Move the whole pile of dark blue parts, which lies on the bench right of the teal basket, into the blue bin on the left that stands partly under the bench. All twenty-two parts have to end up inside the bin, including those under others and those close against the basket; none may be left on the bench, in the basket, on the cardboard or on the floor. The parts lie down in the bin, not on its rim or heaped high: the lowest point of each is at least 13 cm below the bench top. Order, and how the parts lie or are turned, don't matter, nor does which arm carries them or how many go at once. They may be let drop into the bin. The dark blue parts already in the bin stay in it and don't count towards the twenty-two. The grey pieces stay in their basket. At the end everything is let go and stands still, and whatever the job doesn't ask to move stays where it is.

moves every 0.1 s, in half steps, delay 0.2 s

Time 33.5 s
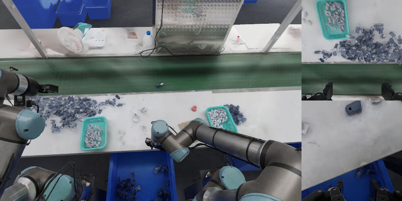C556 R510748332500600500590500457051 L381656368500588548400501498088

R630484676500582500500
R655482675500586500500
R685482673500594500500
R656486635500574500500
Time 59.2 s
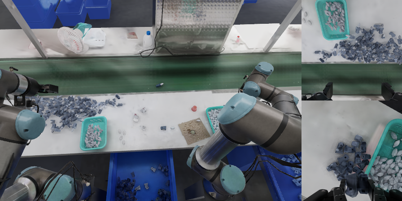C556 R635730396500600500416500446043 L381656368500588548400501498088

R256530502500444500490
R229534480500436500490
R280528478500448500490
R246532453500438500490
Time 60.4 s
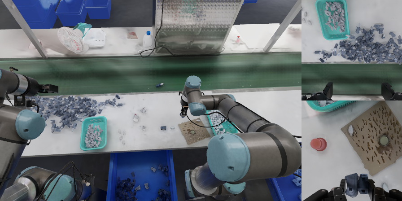C556 R547741379500600500478500402043 L381656368500588548400501498088

R332532320500436500490
R344534299500432500490
R382528335498446501490
R389528316498440501490
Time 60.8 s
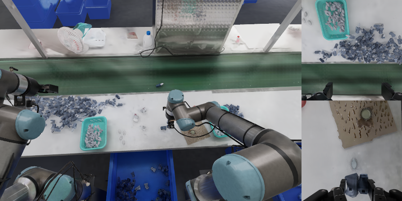C556 R524745359500600500505500400043 L381656368500588548400501498088

R403530307500440500490
R412530297500438500490
R426530298500440500490
R445526316500446500490
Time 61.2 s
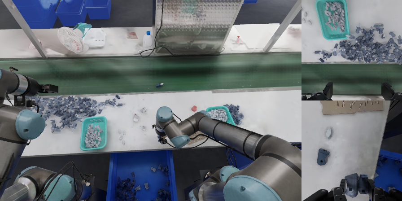C556 R511748337500600500530500405043 L381656368500588548400501498088

R462522346500454500490
R477516386500466500490
R488510427500478500490
R492506457500488500490
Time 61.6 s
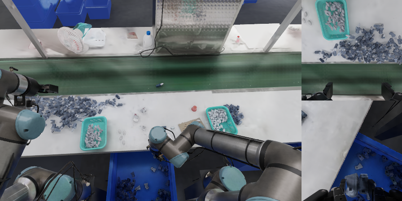C556 R504751316500600500550500413043 L381656368500588548400501498088

R496504477
R498502488
R500502494
hold
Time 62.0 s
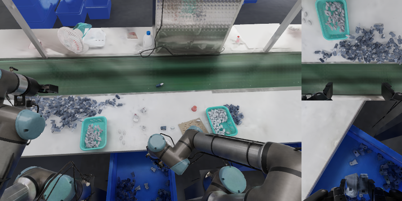C556 R503752311500600500554500416043 L381656368500588548400501498088

hold
hold
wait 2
R500494500500500500516
R500490500500500500516
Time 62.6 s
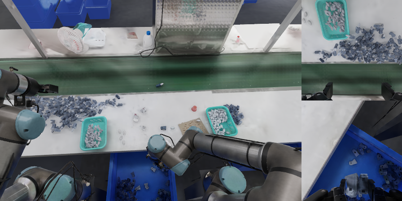C556 R504752310500600500554500416043 L381656368500588548400501498088

R500490500500500500516
R498490501500500500516
R498494501500500500512
R498496501
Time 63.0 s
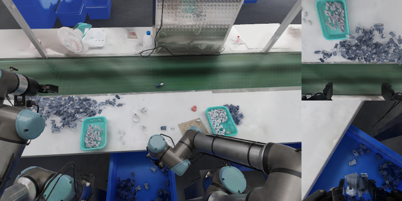C556 R504751310500600500554500416059 L381656368500588548400501498088

hold
hold
hold
R499498508
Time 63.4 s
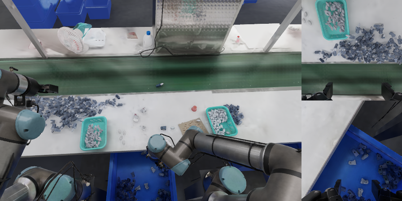C556 R504751310500600500554500416059 L381656368500588548400501498088

R503496526500502500500
R510494555500504500500
R521492590500508500500
R535490628500512500500
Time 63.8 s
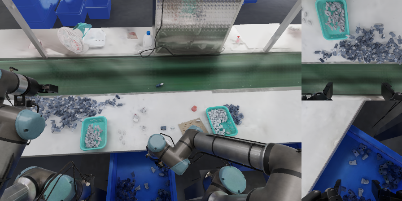C556 R504750312500600500554500416059 L381656368500588548400501498088

R554486664500516500500
R577484697499518498500
R607480723499522498500
R593484678499518498500
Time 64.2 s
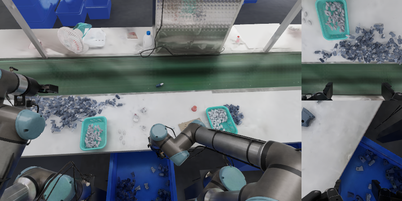C556 R508749328500600500549500413059 L381656368500588548400501498088

R620482689500520500500
R652482696500522500500
R629486656500516500500
R667482670500520500500
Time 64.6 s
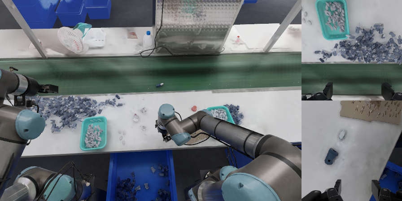C556 R520746352500600500542500409059 L381656368500588548400501498088

R708480675498522501500
R674484638498518501500
R718482643498520501500
R755480635500522500500
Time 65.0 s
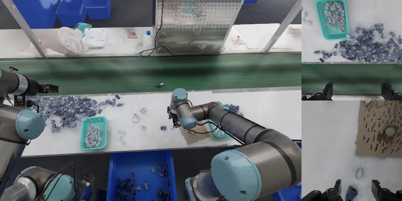C556 R541744373500600500534500406059 L381656368500588548400501498088

R710486603500518500500
R749482596500520500500
R779482579500522500500
R728486556500518500500
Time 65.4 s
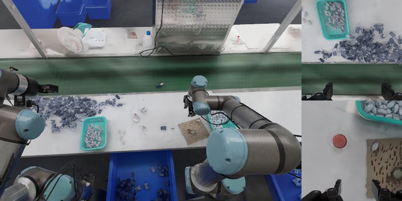C556 R567741388500600500527500404059 L381656368500588548400501498088

R760484542500520500500
R776484521498522501500
R723488511498516501500
R740486494498518501500
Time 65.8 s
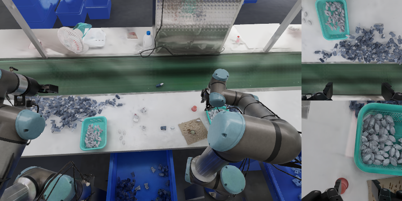C556 R597739395500600500519500402059 L381656368500588548400501498088

R745486474500518500500
R753486459500518500500
R698490462500514500500
R686490453500514500500
